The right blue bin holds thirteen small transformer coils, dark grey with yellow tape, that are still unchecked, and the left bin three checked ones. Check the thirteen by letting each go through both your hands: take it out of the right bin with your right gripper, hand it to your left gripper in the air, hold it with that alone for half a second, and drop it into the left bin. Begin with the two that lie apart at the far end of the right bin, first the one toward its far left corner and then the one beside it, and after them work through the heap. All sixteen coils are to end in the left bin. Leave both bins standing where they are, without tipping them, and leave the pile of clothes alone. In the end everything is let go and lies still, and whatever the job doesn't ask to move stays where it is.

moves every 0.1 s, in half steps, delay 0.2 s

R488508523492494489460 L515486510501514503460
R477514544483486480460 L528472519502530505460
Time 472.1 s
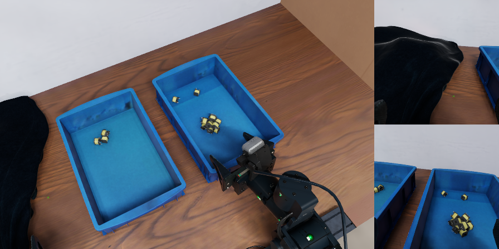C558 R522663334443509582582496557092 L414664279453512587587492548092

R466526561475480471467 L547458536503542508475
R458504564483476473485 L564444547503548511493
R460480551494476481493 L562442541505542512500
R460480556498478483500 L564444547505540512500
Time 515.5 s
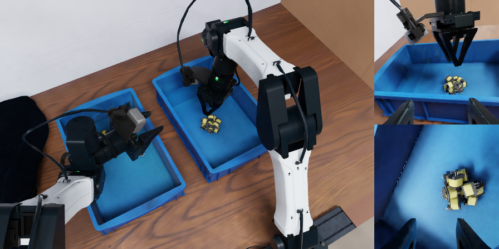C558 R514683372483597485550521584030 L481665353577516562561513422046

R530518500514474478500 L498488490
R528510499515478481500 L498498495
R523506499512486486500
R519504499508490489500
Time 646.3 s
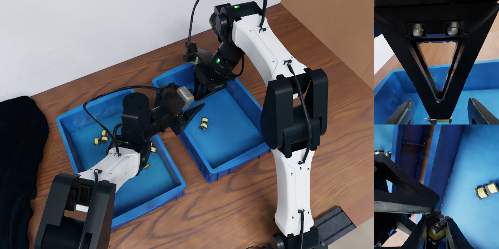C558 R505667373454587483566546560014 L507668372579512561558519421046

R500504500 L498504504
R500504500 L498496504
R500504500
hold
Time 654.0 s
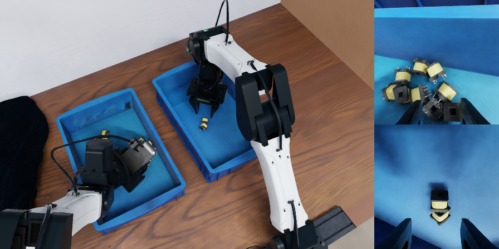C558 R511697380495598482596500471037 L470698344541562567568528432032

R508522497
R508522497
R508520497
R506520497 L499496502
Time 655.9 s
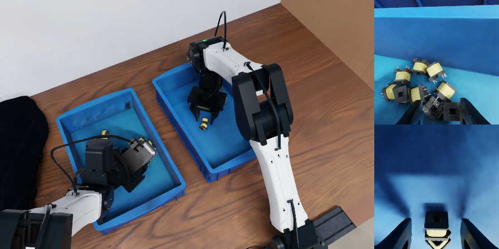C558 R511705379495598480596499471037 L470698344541562566568528432032

R500496500500502500487 L499500502500500500507
R499492502
R498492504
R497494505
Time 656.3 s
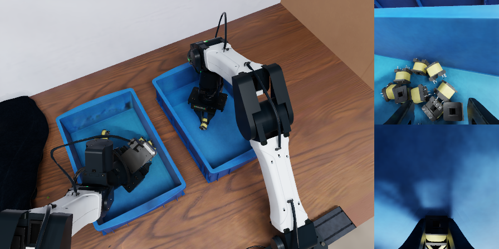C558 R512705379495598480596499471014 L470698344541562566568528432045

R498480508506488510505
R497468510511474517500
R498450508512464524500
R498432508515456528500
R491418504517452532500
R485414499516450533500
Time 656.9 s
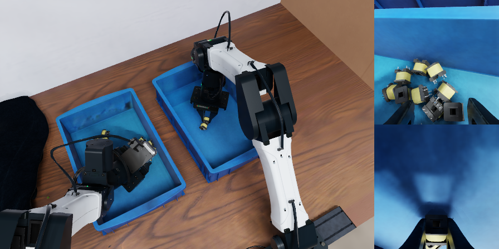C558 R513703380492598482598505480014 L470698344541562566568528432045

R479414489516450533500 L501468503505504491500
R477416484514450534500 L502434505510510480500
R475418478514450534500 L516402513517514473500
R472418476516448535500 L521384520518516469500
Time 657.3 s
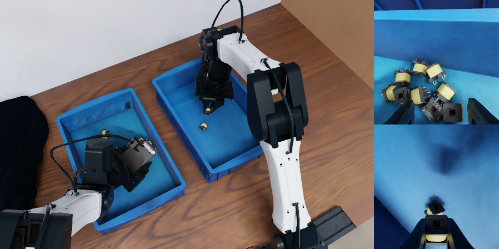C558 R512693381482597486598519503014 L471696344543561566567527431045

R471422478515452532500 L537398524514516469500
R472428476514456530500 L547414527511516470500
R473434482515462528500 L548434525507514474500
R476432485517464529500 L559450530507514474500
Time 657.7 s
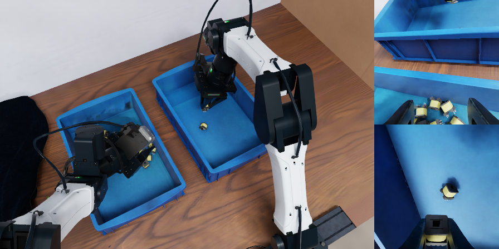C558 R510684378472595485592531525014 L475680349555548568565526429045

R477428484516464531500 L568464538505514473500
R476432485515466528500 L571488537501514476500
R474432489517466529500 L570520539495514475500
R473430491518466530500 L570532543495514475500
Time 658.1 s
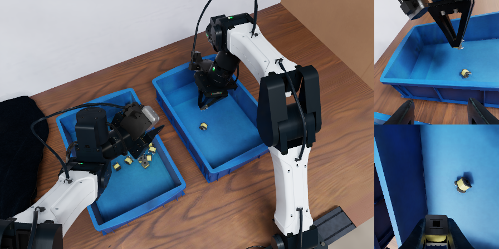C558 R509679375465592483583539541014 L483666356564533569564527428045

R475428492518466530500 L566536543494512477500
R479438496517476524500 L564542538493512478500
R481448501515484519500 L558542535495510479500
R484458501511492514500 L550544530496510482500
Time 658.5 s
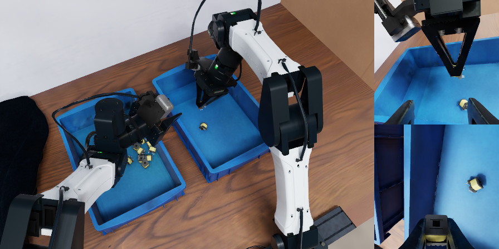C558 R507674373460589480572544553014 L493665364572522565561524425045

R487460500509494514500 L542548524492508485500
R487462500508496511500 L527544514490506488500
R488462501508496511500 L523540512490504493500
R490466502509498509500 L523538512491502495500
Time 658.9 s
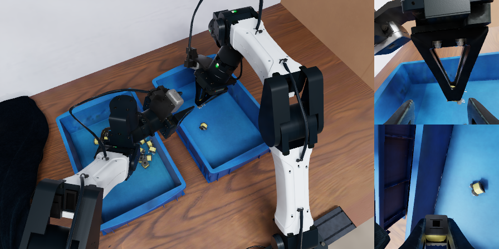C558 R506672373458588480568546557014 L501666369577514563560521423045

R492478498505498507500 L525538513492502498500
R496490500 L523544512489502499500
L519548512489500499500
R500506500 L516550513489498499500
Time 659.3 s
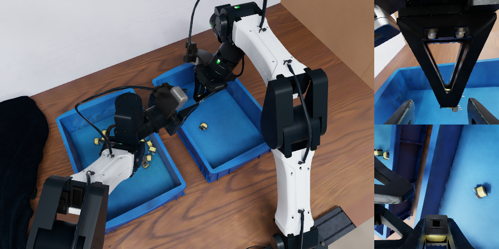C558 R505668373454587483566546560014 L504665371578512561559521422045

R500506500 L516552513489498499500
R500506500 L511550513489498499500
R500506500 L506548510488496501500
R500506500 L501546507488496501500
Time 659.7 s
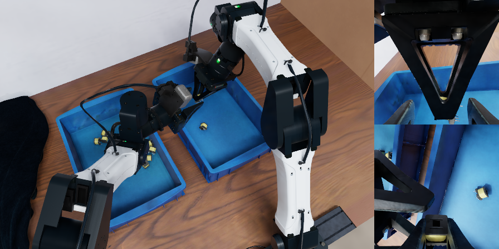C558 R505667373453587483565547560014 L507666372579511560558520421045

R500506500 L501546507491496500500
R500506500 L502544505491496500500
R500506500 L502544505491496500500
R500506500 L500538504493496501500
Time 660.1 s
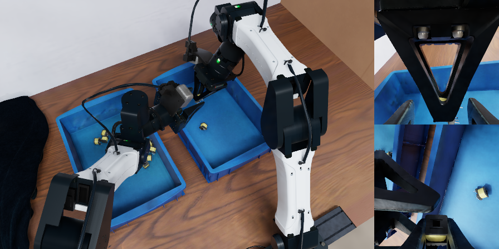C558 R505667373453587483565547560014 L507667372579512560557519420045

R500506500 L501522503
R500506500 L499508502
R500506500
R500506500
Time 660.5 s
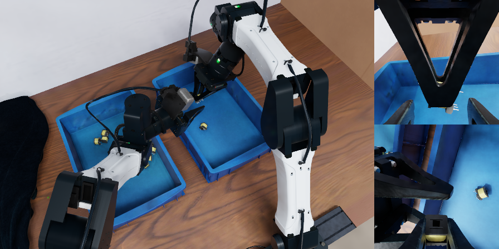C558 R505667373453587483565547560014 L507671373578515561558517421045

R500506500
R500506500
R502506501
R500504500
hold
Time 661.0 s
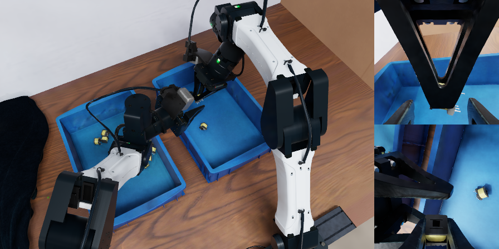C558 R505667373453587483565547560014 L507671373578514561559517421045

hold
hold
L499502497498500499464
L501502498498502499464
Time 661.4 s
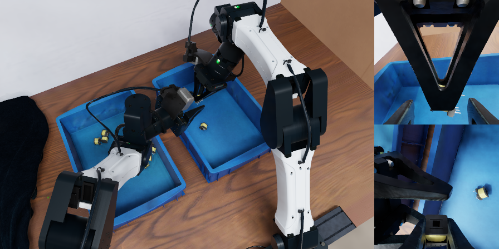C558 R505668373454587483565547560014 L507671373578514561559517421045

L501504498498502499484
L498504499498500499495
L497502501500500500495
L497504501498500499495
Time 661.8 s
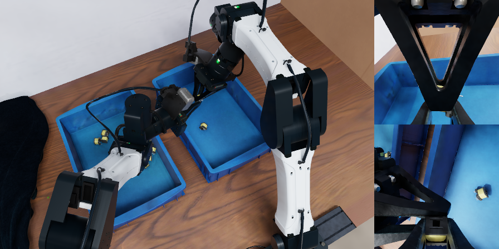C558 R505668373454587483565547560014 L507671373578514561559517421016

L497504501498500499504
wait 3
R501498498500500500524
R503498499500500500524
R505488503500500500514 L492508498
R511478506 L485510499502500501500
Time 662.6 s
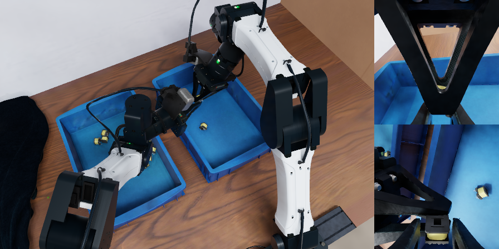C558 R505668373454587482565547559030 L507672373578514561559516421016

R519488516 L465508482497496510500
R526502523 L442506465491490518500
R526524520512490499500 L422484455493488521500
R519534512520480497500 L412430461509488522500
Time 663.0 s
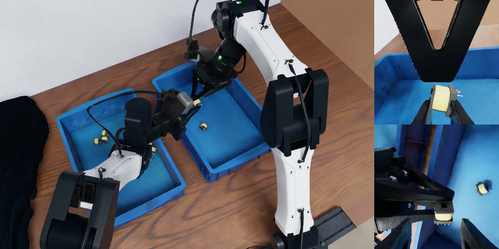C558 R506665373454587482566547559038 L506678371577519560559512420015

R512536504522476493500 L421424470514490521500
R513532493522472491500 L419430474514490521500
R512524495529470492500 L415442472510490521500
R509516491529470492500 L417450473510490521500
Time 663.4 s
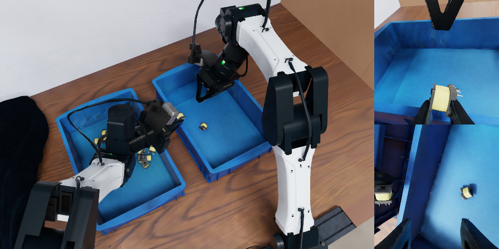C558 R509672376457589484563542565038 L494679363572532562562511422015

R506512488531470493500 L412456479511490522500
R502514488532468494500 L411464481509492522500
R501514485529470492500 L414470483509492522500
R501516485529468492500 L417482486509492522500
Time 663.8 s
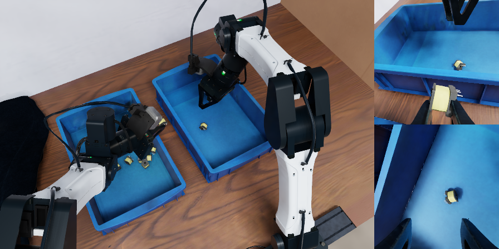C558 R511679376461592490555531577038 L482679358565541563565513425015

R500518487529468492500 L422494489508494524500
R500514487529470492500 L428500492508494524500
R500514487529470492500 L437510496508494524500
R500512487529470492500 L447520497506494523500
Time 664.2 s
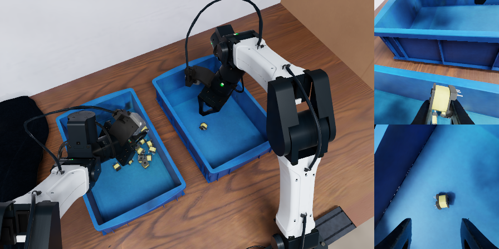C558 R511685375465594497544519588038 L470683356559549564567515427015

R502510488527472491500 L456530498502494522500
R501502489522478493500 L463528497500494518500
R502498492515484497500 L472534497498494517500
R501496494510490498500 L478536495497494514500
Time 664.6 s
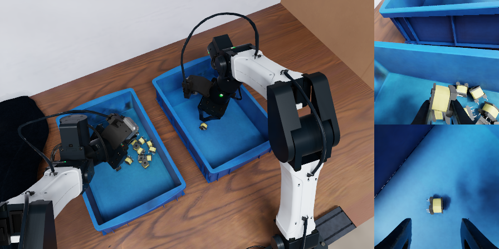C558 R511690374468595504533507594038 L463687356552554566567522429015

R499496493509494500500 L482534495497496514500
R499496493507494499500 L486528497498496512500
R499494493507496499500 L489520499501498512500
R498492495507496499500 L494518499499498511500
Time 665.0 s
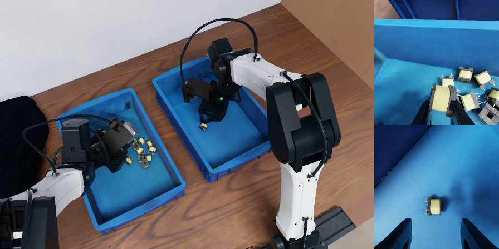C558 R511692374469595506530504595038 L461693355547558566568524431015

R499496493506496501500 L494518499499500511500
R497496492504496500500 L494516499500500509500
R497496492504496500500 L496512500502500510500
R497492492504496500500 L498504499503500508500
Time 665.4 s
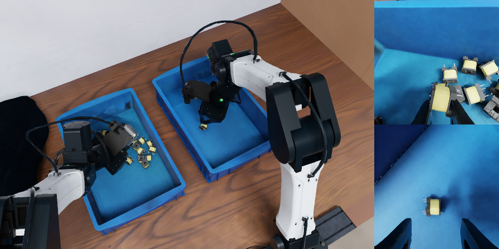C558 R511693374469595506530504595038 L459696355544561566569524432015

R497494492504496500500 L500500500503502506500
R497492492504496500500 L501498498503502506500
R497492492504496500500 L503498499502504505500
R498490495504496500500 L503498499503504504500
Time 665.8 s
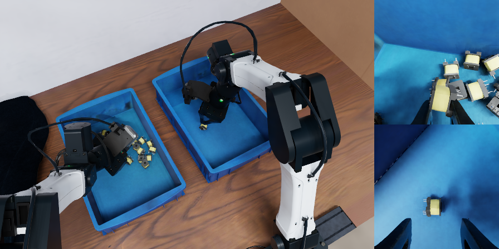C558 R511693374469595506530504595038 L459697355542562566569525432015

R498488499 L503496499503504504500
R499492502 L503498499
L503498499
L503496499
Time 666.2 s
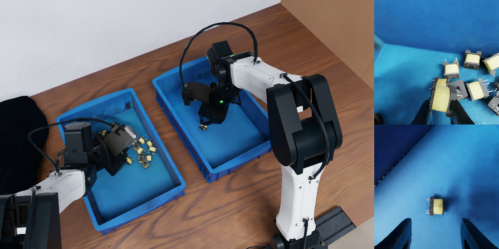C558 R511693373469595507528502596038 L459698355542562566568526432015

hold
hold
hold
R500518500 L500496500500500500518
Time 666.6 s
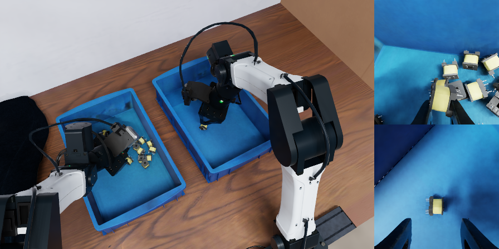C558 R511692373469595507528502596038 L459698355542562566567527431015

R500532500 L500498500500500500518
R500540496 L500496500500500500510
R501536494
R501536494
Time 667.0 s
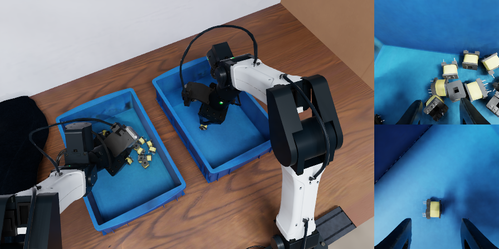C558 R511694374468594509528500596038 L459698355542562566567527431032

R503538495 L500496500
R503542495494502499500 L500496500
R504544493492500498500 L499496502
R504546493490500497500 L500496500
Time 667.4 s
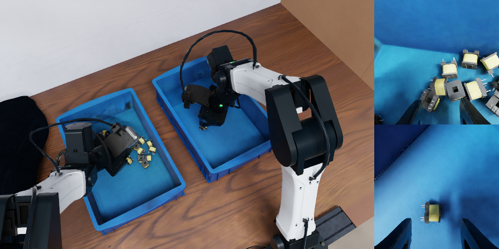C558 R511696374467594511528498596038 L459698355542562566567527431032

R504548493490502497500
R502548492490502497500 L499496502
R503542490490502497500 L500496500
R503534490490502497500
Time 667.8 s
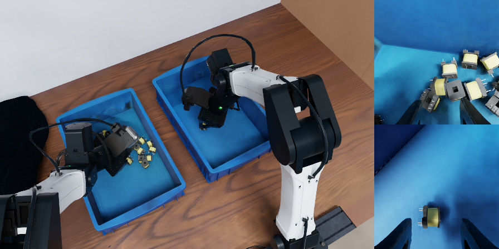C558 R511699374467594511528498596038 L459698355542562566567527431032

R505530491492502498500
R504530493492500498500
R504528493492500498500
R503526495492502498500
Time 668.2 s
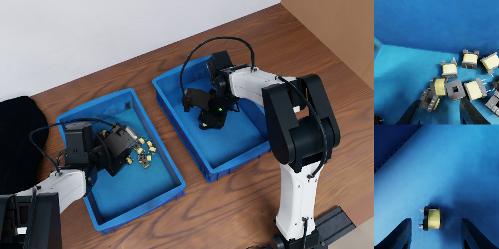C558 R511700374467594511528498596038 L459698355542562566567527431032

R503522495492502498500
R501514498
R500504500
hold
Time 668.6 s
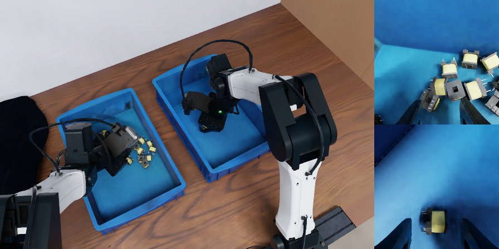C558 R511703373468595508528501596038 L459698355542562566567527431032

hold
R499496502
R498496504 L499496502
R498496504
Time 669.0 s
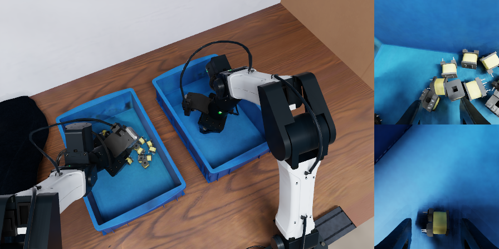C558 R511704372469595507528502596038 L459698355542562566567527431032

R500496504
R500496504
R500496504
R500496504
R498498504
hold
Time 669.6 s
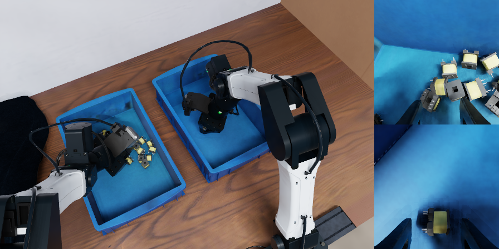C558 R511704372469595507528502596038 L459698355542562566567527431032

hold
hold
hold
R500500500500500500472 L502498501502500501514
R500500500500500500472 L502498501502500501514
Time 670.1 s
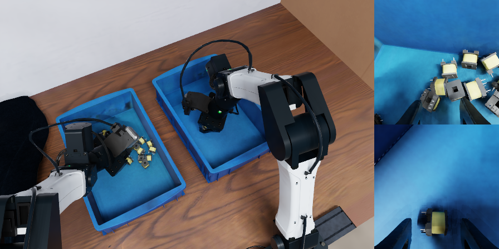C558 R511703373469595508528502596038 L459698355542562566567527431032

R500500500500500500486 L499498502500498500507
R500500500500500500495
R500500500500500500495
R500500500500500500495
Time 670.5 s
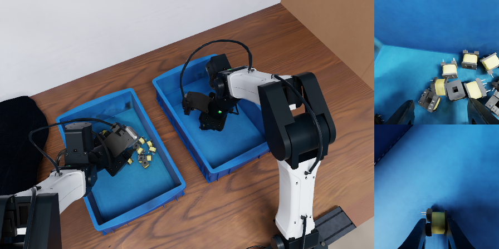C558 R511703373469595508528502596015 L459698355542562566567527431045

R508480497489512503505
R517460498478524507500
R512432502474532511500 L506468501505504491500
R510416507473538513500 L511434501512508481500
R492404507473538513500 L537408503515514472500
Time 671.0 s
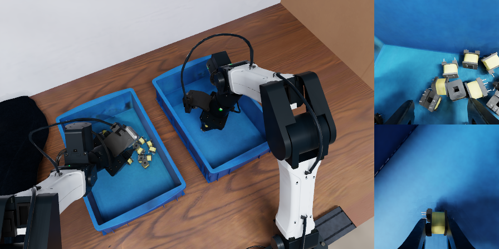C558 R512700371469595501534510594015 L459697355542562566568527432045

R478400507472538515500 L563400501515520467500
R467404508470540514500 L584410503514522464500
R461412505468540515500 L602414508514522464500
R462428503470538514500 L609430512511522465500
